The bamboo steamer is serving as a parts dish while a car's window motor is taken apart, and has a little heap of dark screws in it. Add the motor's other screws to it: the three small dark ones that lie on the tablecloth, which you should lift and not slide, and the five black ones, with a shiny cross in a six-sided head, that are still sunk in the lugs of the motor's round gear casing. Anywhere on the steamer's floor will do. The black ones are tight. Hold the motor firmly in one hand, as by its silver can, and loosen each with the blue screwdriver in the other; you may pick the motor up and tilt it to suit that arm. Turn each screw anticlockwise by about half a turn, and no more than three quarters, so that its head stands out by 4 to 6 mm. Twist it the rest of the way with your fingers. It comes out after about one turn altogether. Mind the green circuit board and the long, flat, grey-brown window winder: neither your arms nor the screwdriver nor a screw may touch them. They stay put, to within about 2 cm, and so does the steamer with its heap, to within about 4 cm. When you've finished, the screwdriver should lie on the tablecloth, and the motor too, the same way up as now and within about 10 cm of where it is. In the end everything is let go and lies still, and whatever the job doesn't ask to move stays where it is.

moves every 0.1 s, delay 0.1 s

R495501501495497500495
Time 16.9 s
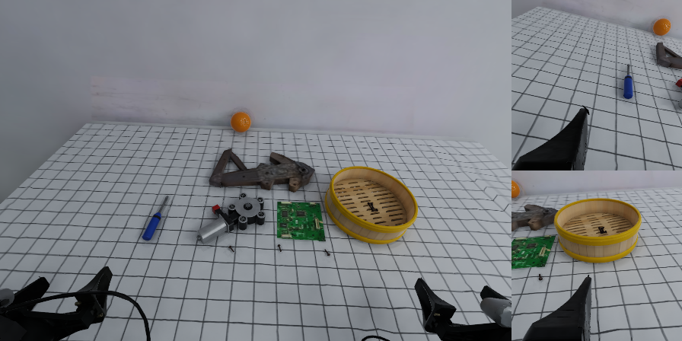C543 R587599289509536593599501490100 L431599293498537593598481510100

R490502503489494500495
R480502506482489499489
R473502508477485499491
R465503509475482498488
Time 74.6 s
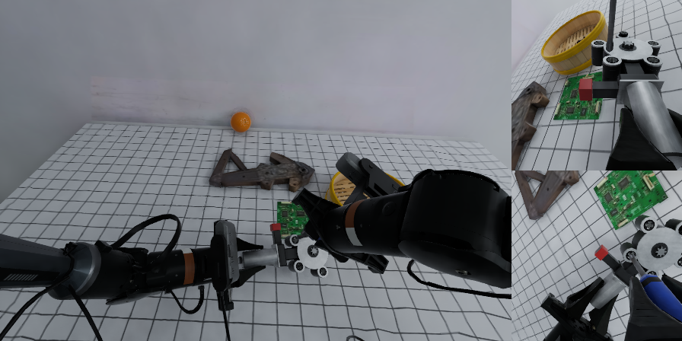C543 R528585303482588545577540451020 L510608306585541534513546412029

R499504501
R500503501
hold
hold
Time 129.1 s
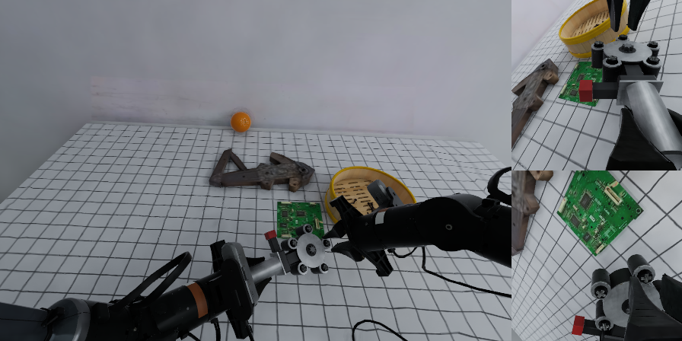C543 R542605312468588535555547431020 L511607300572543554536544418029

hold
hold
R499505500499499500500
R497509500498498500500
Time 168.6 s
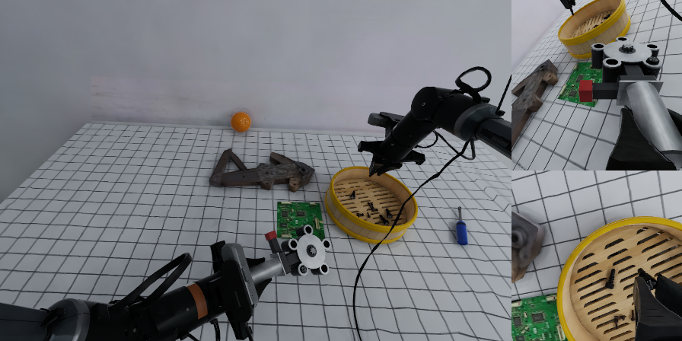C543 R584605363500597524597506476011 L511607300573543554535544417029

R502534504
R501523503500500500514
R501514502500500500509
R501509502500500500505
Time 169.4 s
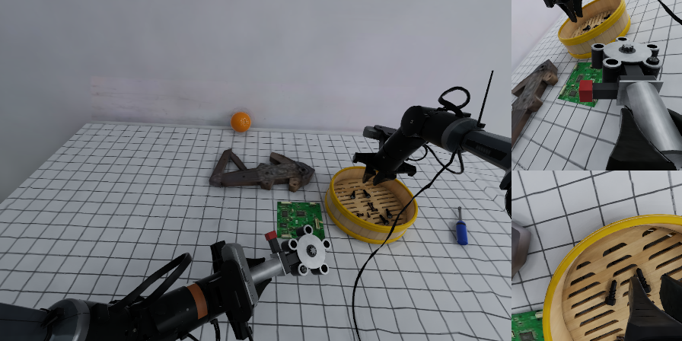C543 R584613364500597524597506475020 L511607300573543554535544417029

R501504500
R500502500
hold
hold
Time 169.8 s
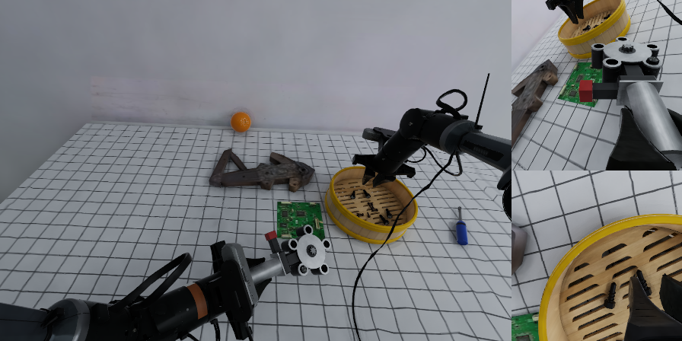C543 R584614364500597523597506475020 L511607300573543554535544417029

hold
R499489498
R497478496
R486472481499507502500
R474468466499514504500
R461474449499521506500
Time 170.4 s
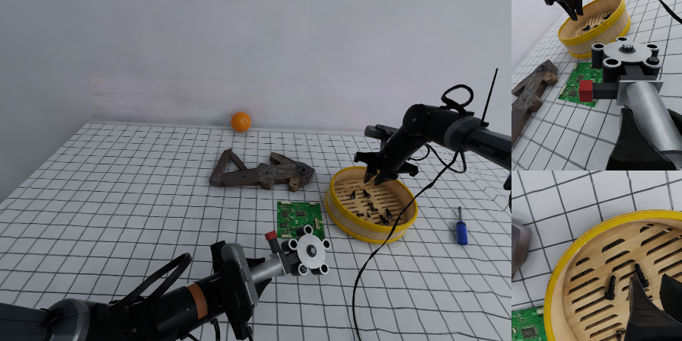C543 R582608360500597523595508469020 L511607300573543554535544417029

R453484439499523506500
R451490436501523508500
R451491438504522509500
R451490439506519511500
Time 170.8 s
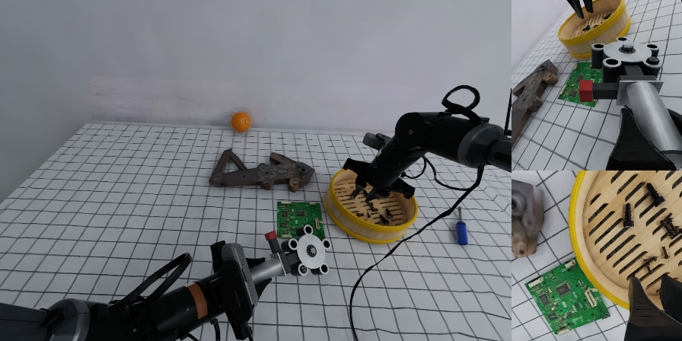C543 R565605338498598522583514446020 L511607300573543554535544417029

R450490439507517512500
R451490440507515515500
R451491440507513517500
R451492440505511520500
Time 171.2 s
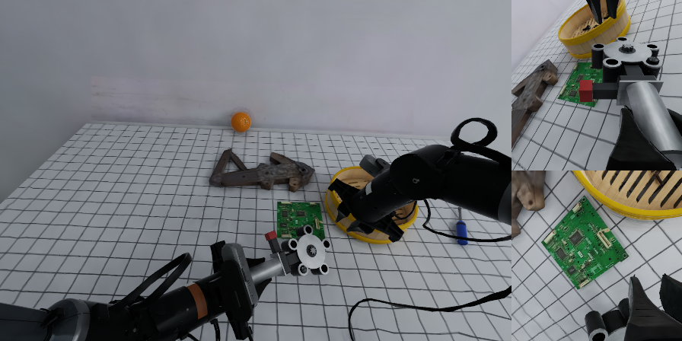C543 R548603317488595529569529434020 L511607300573543554535544417029

R450492439503508521500
R456497450501506520500
R462501461500504517500
R474505479501502511500
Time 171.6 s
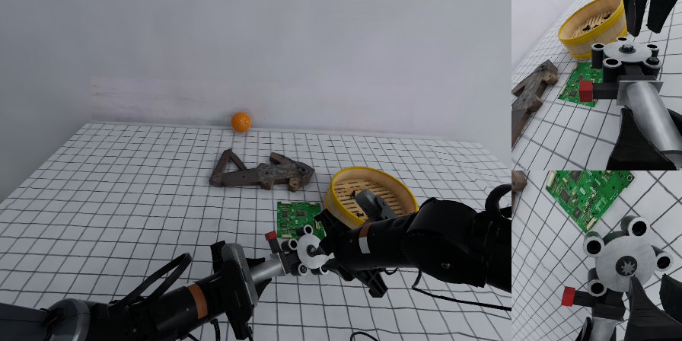C543 R533603299471590532556543429020 L511607300573543554535544417029

R483507492501501506500
R492504499
R496502500
R499501499
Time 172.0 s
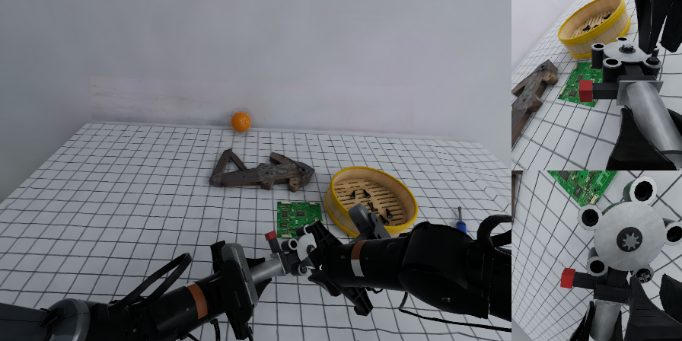C543 R529604298466588534552547429020 L511607300573543554535544417029

R499501499
hold
hold
R498505501
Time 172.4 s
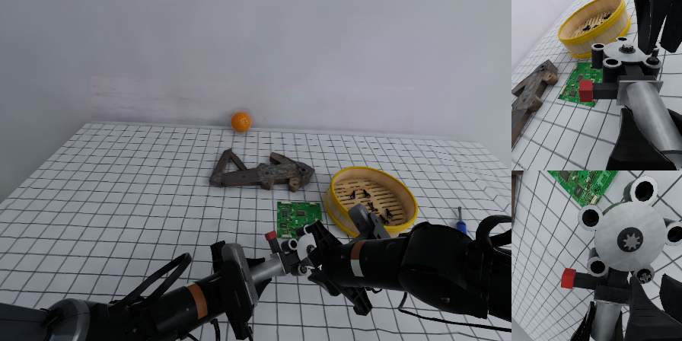C543 R529605298466588534552547429020 L511607300573543554535544417029

R497509502
R496510502
R496509502
R496507502
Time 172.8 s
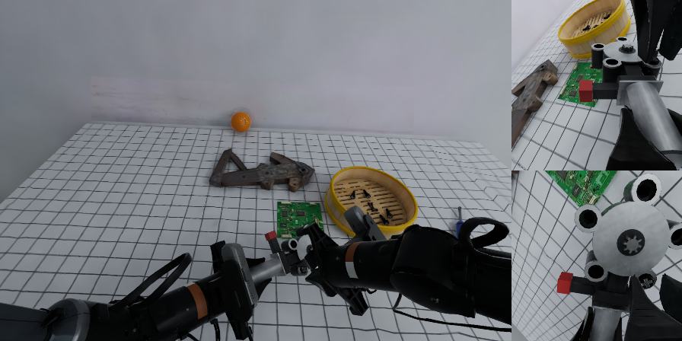C543 R528607299467588534553547429020 L511607300573543554535544417029

R497506502
R498503501500500500480
R499502501500500500480
R499501500500500500489
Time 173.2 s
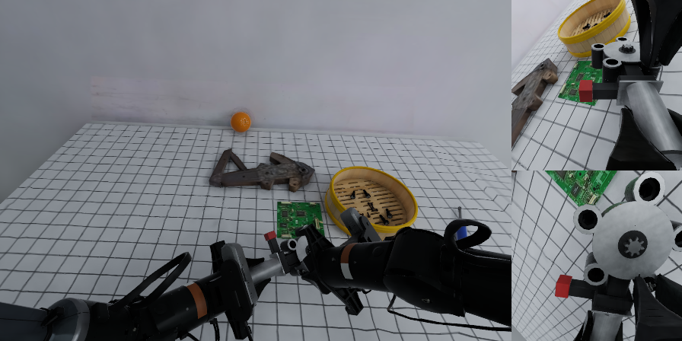C543 R527609299467588534553547429011 L510608300572543554535544417029

R499501500500500500489
R499500500500500500489
R500500500505487495490
R500500500510475490490
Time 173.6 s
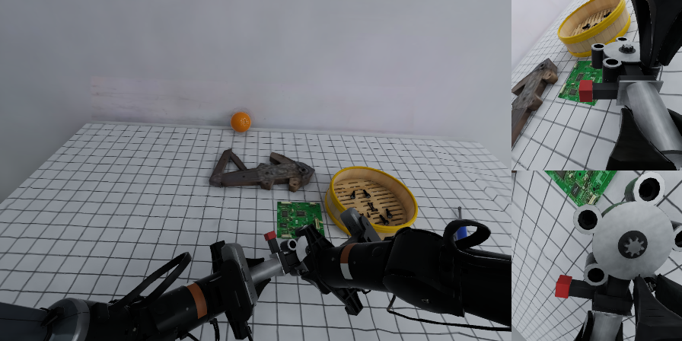C543 R527609299467588534555547431011 L510608300572543554535544417029

R500499500516461485490
R500498499519453482490
R500498499520449481490 L501498500
R501497498521448481490 L501498501
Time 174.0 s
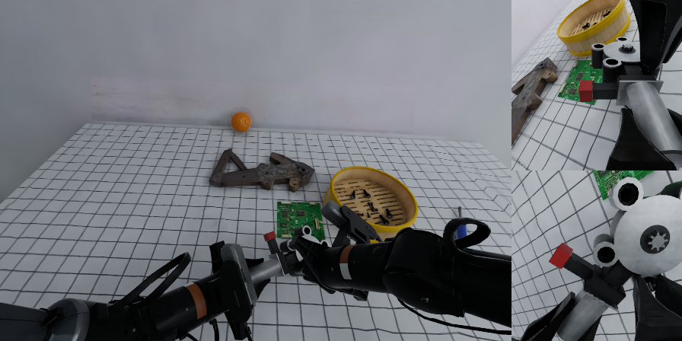C543 R527609299468588534588541477011 L510608300572544554535544417029

R501497498521448481490 L501498501
R501497498521448481490 L502498501
R501497498521448481490 L502498501
R501497498520447480490 L502498500
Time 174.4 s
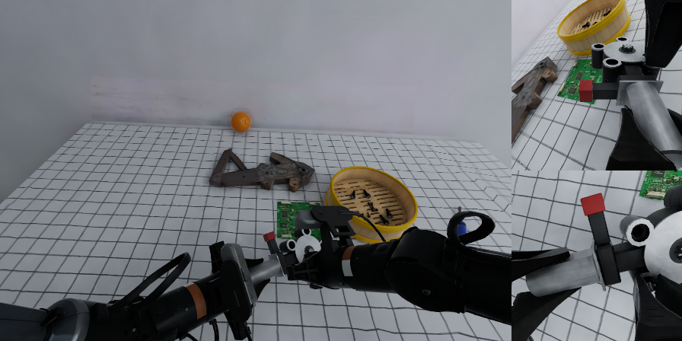C543 R527609299467588535590518540011 L510608300572544554535544417029

R501497497520447480490 L502498500
R501497497520447480490 L502498500
R501497498520448480490 L501498501
R501497498520448480490 L501498501
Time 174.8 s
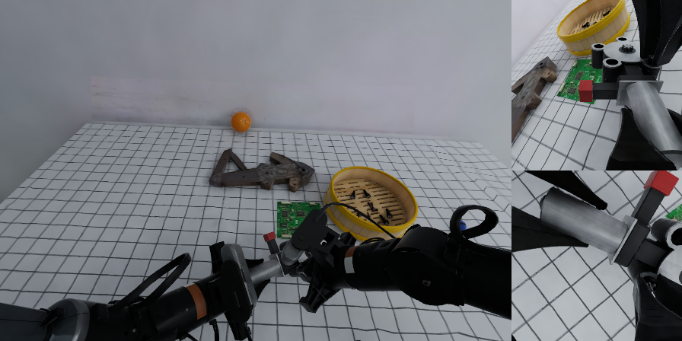C543 R527608299467588535550485585011 L510608300572544554535544417029

R501497498520448480490 L501498501
R501497498520448480490
R501498498520447479490
R500498498520447479490
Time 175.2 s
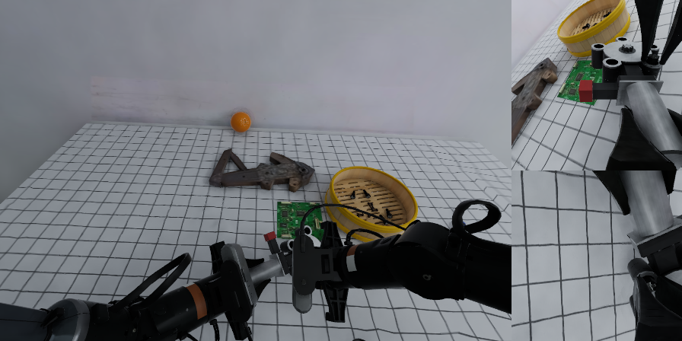C543 R527608299466587535489459591011 L510608300572543554535544417029

R500498498520447479490
R500499498520447479490
R501498498514464485490
R502496498507481492490
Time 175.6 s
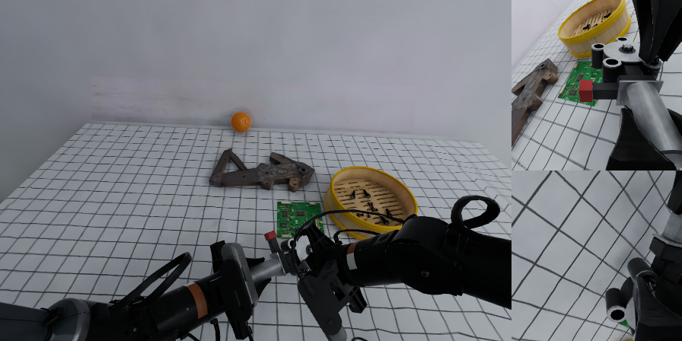C543 R527607299466587535434451558011 L511608300572543554535544417029

R503493496501495497490
R504490495
R506486493
R507482492 L499502499
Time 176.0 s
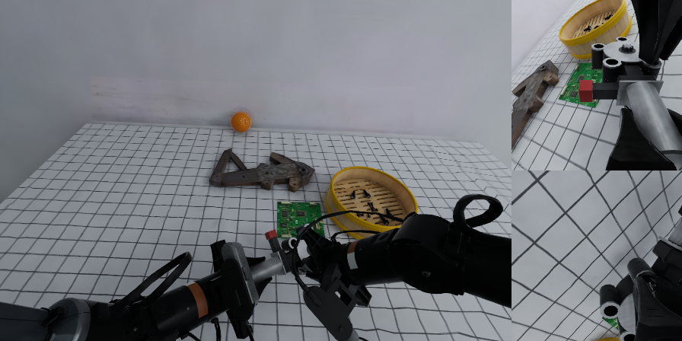C543 R528606299466588535431452554011 L511607300573542554536544418029

R507480491 L498503499
R508479490 L497504499
R505484492 L497504499
R502489495 L498503499
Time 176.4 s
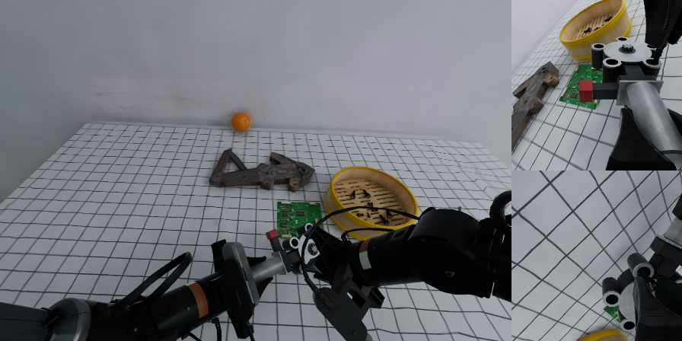C543 R530601296467588534430453554011 L511607300573541554536544418029

R501492497 L498503499
R500493499 L498503499
R500493499 L498503499
R500493499 L499503498
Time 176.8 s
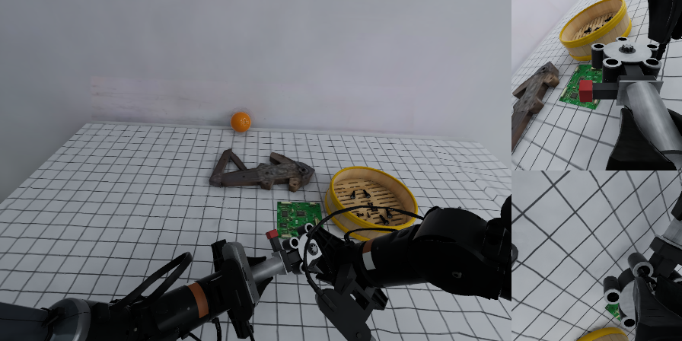C543 R530601296467588533430454554011 L511607300573541554536544418029

R500494499 L499503498
R500496499 L499503499
L498502500
hold
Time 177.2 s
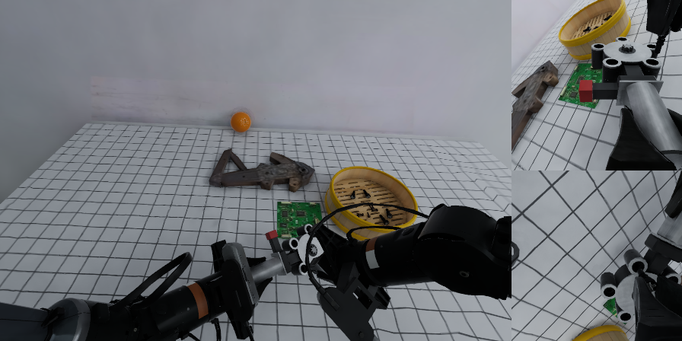C543 R530600296467588534431453554011 L511607300573542554535544418029

hold
hold
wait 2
R504495504500502500490
R509490508499505500490
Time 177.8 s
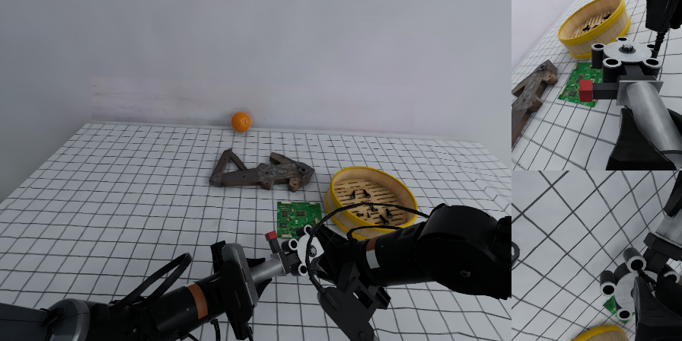C543 R530599296467588534431453554011 L511607300573543554535544417029

R527490525497515498490
R546493541496524497490
R556497550494529497490 L494500501499500499490
R557502551493530497490 L488500502499500498490
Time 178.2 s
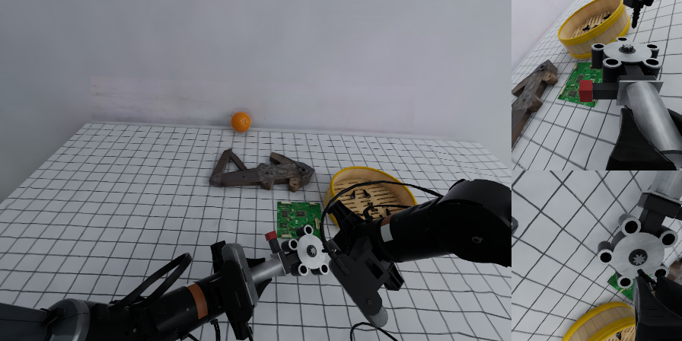C543 R543595307476589539444455569011 L510607300573543554535544418029

R556505551492528497490 L481501503497499497490
R556505550492527498490 L477500504497498495490
R557505550492526499490 L476497506496497494490
R556506550492525500490 L477496508496497493490
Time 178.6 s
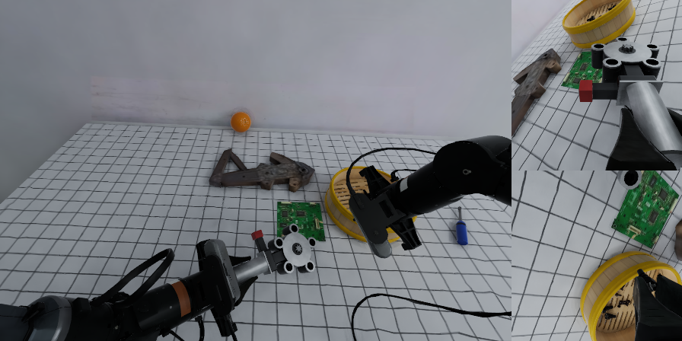C543 R562594324491592538467461586011 L502609302572544554539539417029

R556506550493523500490 L478496509496496493490
R556506549494521501490 L479497510496496493490
R557506549496519501490 L481498510496496493490
R557506549497518501490 L481498512495496493490
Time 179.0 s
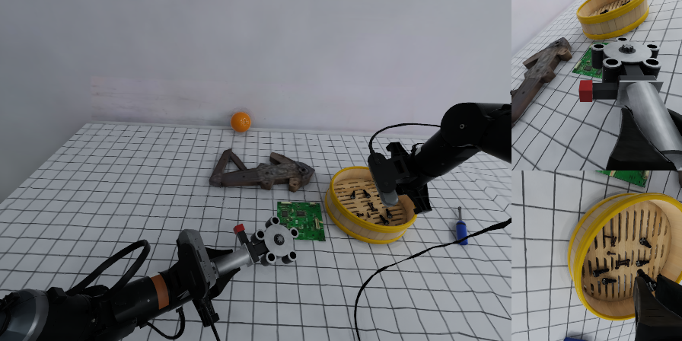C543 R581594342500594535490466593011 L494609305571542556546532417029

R548516541496514501490 L483498513495497493490
R539525532494511502490 L484499513494497493490
R522540517491507502490 L486500515494497492490
R510550506489503502490 L487500517493498492490
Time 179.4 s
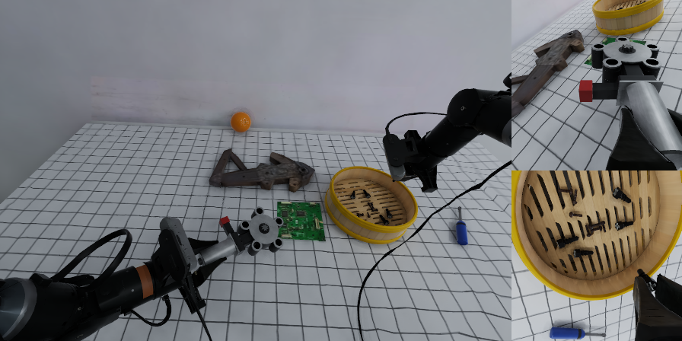C543 R594600354504595531503469595011 L488609310571542557552524418029

R503547500492501502490 L488499520494499492490
R502538500496501501490 L490498522494499492490
R502524500499501501514 L491499522494501492490
R502514502500501501509 L492500523494501492490
